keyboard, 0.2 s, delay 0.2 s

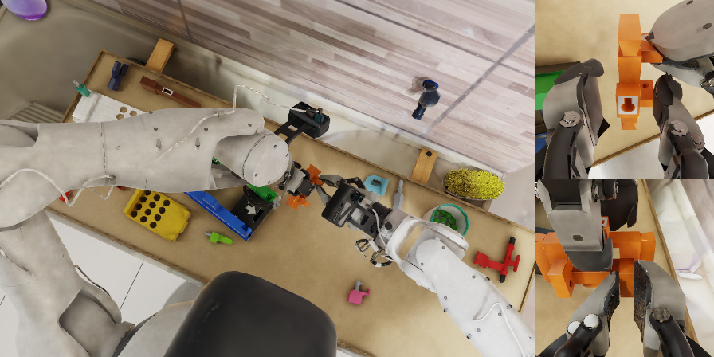R 100 909 185, -74 32 58, 55 -20 81, 10. L 62 895 181, 38 92 -2, 75 -32 -57, 36. Camera 1060, 0 98 21, 100 0 0

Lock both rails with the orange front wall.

R> x10 L> x36
